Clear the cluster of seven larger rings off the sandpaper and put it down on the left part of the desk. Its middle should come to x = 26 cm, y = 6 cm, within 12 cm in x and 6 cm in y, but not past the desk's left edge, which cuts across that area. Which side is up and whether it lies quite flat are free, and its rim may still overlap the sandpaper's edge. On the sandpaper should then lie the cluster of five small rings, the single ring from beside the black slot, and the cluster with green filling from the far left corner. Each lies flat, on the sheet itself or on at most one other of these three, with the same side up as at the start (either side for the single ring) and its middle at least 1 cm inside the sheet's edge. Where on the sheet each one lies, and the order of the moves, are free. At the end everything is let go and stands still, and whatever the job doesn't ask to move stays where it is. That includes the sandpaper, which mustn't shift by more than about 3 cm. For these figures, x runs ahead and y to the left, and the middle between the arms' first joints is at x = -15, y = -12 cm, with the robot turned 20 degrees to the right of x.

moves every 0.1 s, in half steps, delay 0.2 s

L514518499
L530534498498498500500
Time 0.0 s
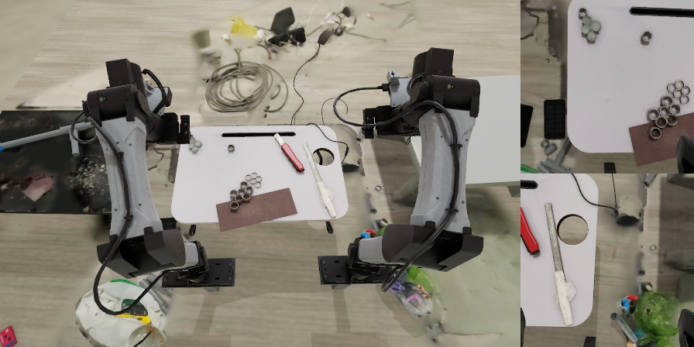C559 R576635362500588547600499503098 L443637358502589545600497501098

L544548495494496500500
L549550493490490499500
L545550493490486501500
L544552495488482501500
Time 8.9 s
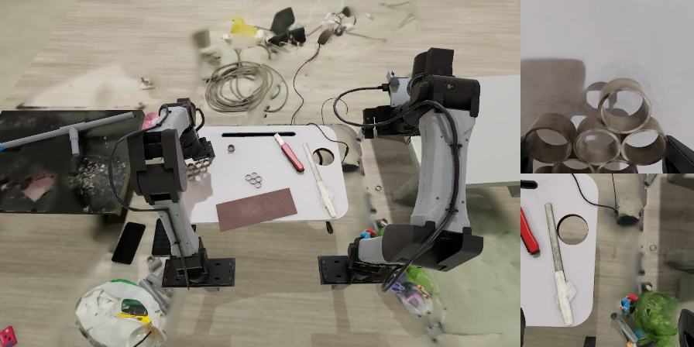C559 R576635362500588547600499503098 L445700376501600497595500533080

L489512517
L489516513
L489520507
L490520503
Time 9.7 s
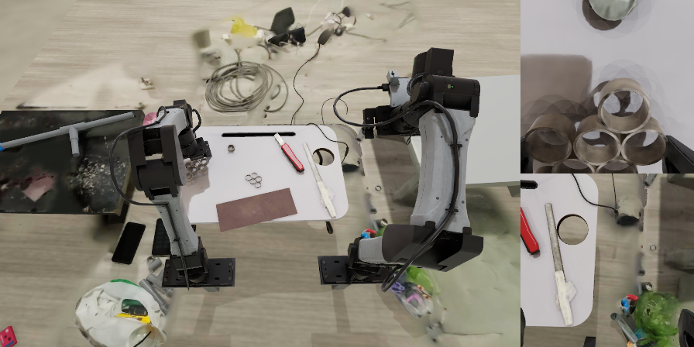C559 R576635362500588547600499503098 L442704380500600500595500532080

L495520486
L497514488
L497512488
L497510490
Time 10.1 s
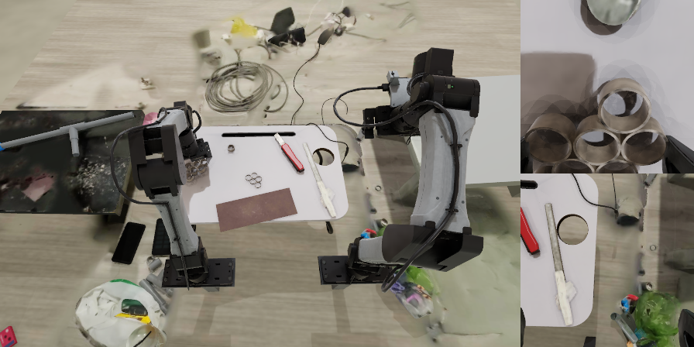C559 R576635362500588547600499503098 L442706380500600500595500532080

L495510490
L497508492
L498506494
L500504496
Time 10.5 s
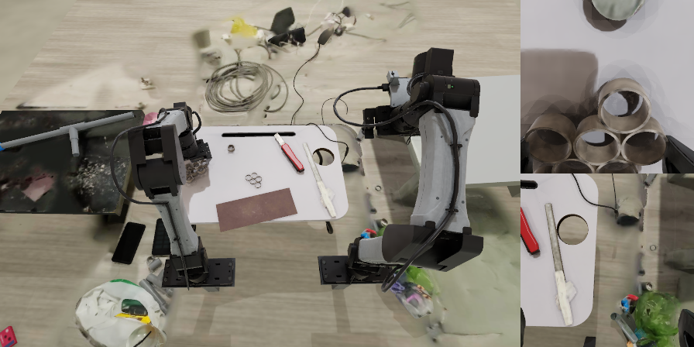C559 R576635362500588547600499503098 L442707380500600499595500532080

hold
hold
hold
L500500500500500500520
L500500500500500500520
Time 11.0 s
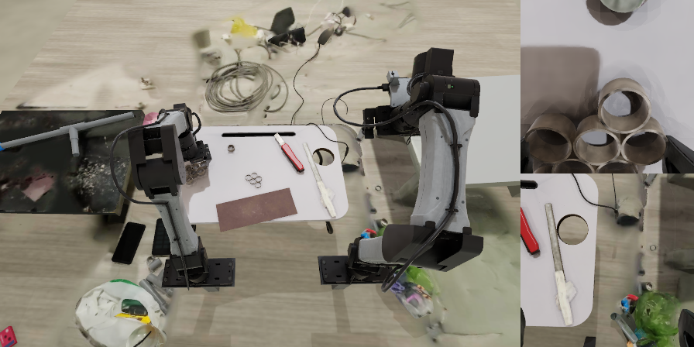C559 R576635362500588547600499503098 L441707379501600498595500532080

L500500500500500500517
hold
hold
hold
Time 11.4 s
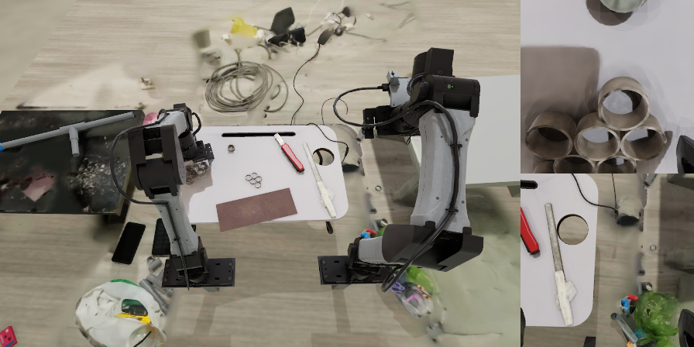C559 R576635362500588547600499503098 L441707379501600498595500532098

L500482506
L499464510
L496440536
L492420568508498501500
L488434593510494501487
L488458597508492501487
L488480587506492500493
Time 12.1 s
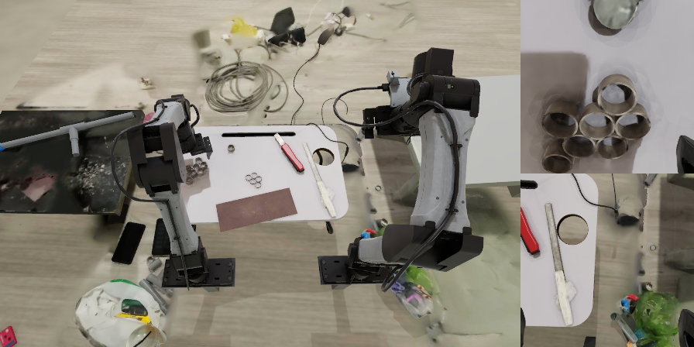C559 R576635362500588547600499503098 L441701381501600495595500531098

L491492576504490500500
L492494568506490500500
L492494560506492500500
L495494548506492500500
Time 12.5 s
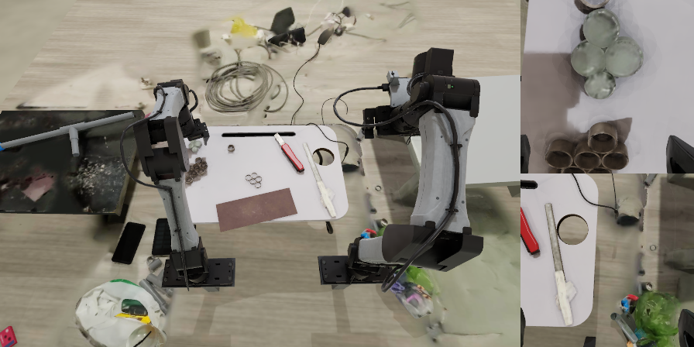C559 R576635362500588547600499503098 L439698396501600496594500534085

L495492542506494500500
L496490532506494500500
L498494524504494500500
L499498516
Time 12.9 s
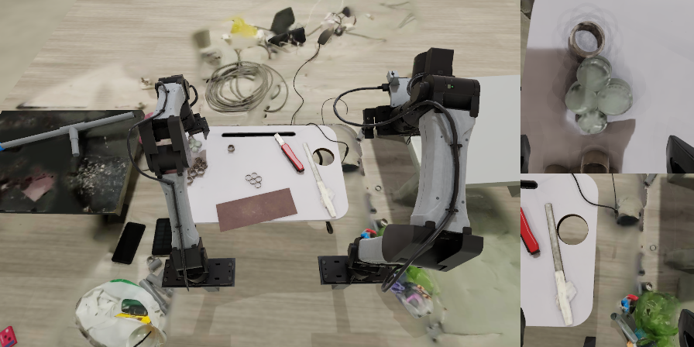C559 R576635362500588547600499503098 L438700403501600497594500535085

L499502514
L499504514
L499506514
L499502514
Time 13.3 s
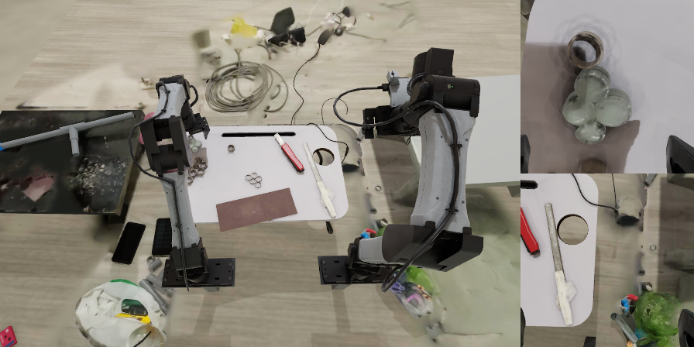C559 R576635362500588547600499503098 L438701404501600496593500536085

L499498512
L499494510
L499492512506498500500
L499492510
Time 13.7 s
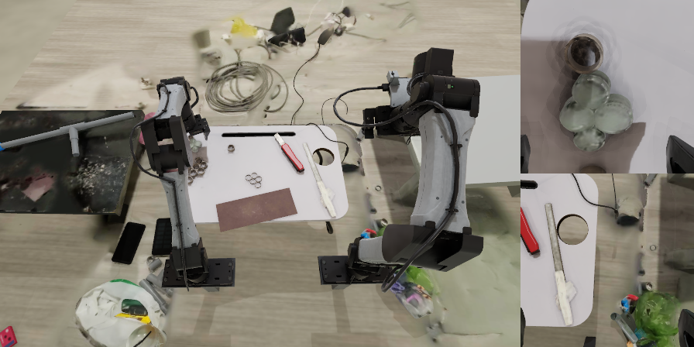C559 R576635362500588547600499503098 L438703404501600496593501536085

L500492506
L500492506
L500492506
L500492506
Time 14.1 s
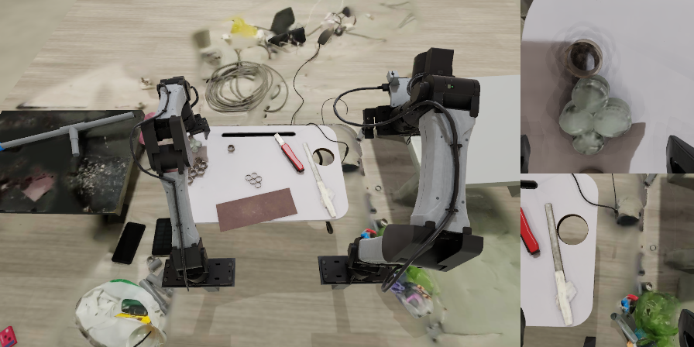C559 R576635362500588547600499503098 L438703404501600497593500537085

L500492506
L500494504
L500494502
L500496502
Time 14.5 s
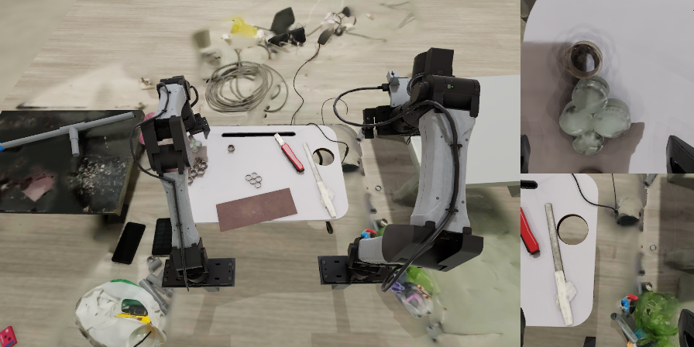C559 R576635362500588547600499503098 L438703405501600497593500537085

L500496500
L500496500
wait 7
L498506500
L494514502
L494520498
L494524494
L499530488494500500500
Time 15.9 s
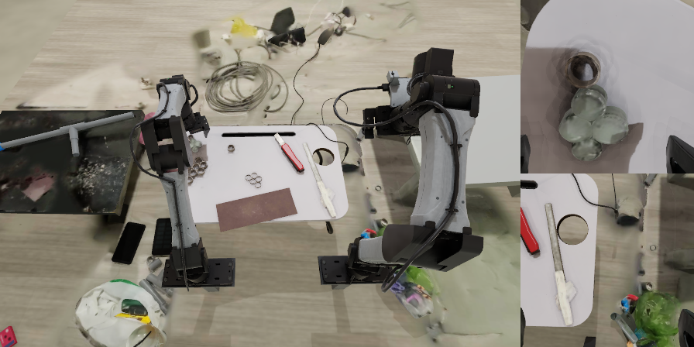C559 R576635362500588547600499503098 L437703407500600500593500537085

L501534488492500499500
L503532484492500499500
L503532486492500499500
L503534484490502497500
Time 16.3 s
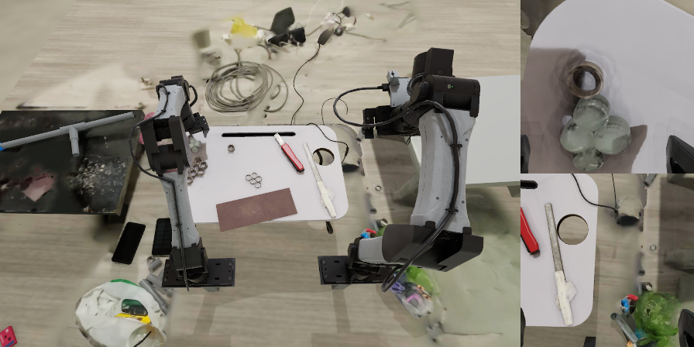C559 R576635362500588547600499503098 L437704407500600502593499538085

L503530486492502497500
L503530486492502499500
L501528484490500499500
L501526484490500499500
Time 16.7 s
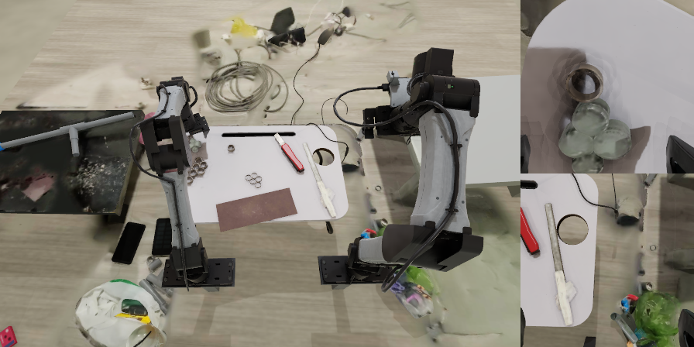C559 R576635362500588547600499503098 L437705407500600502593499538085

L503526484492500499500
L503526484492502497500
L503524486492502497500
L500516494
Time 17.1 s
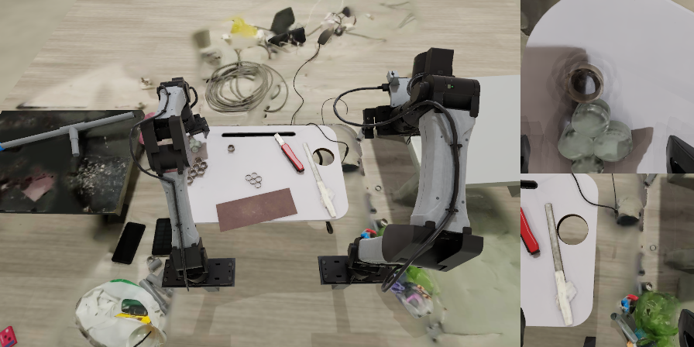C559 R576635362500588547600499503098 L437705407500600502593499538085

L500514494
L500512496
L500508496
L500506498
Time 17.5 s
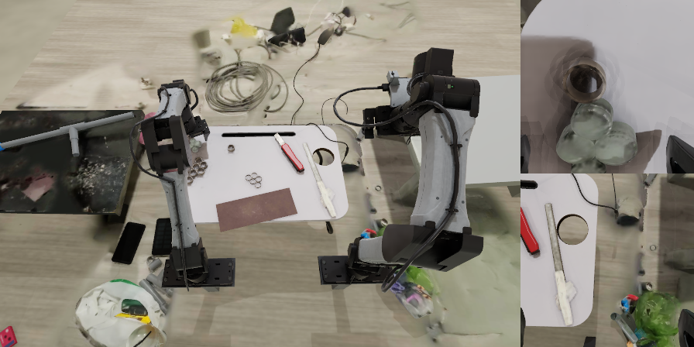C559 R576635362500588547600499503098 L437707406500600499593500538085

hold
hold
hold
hold
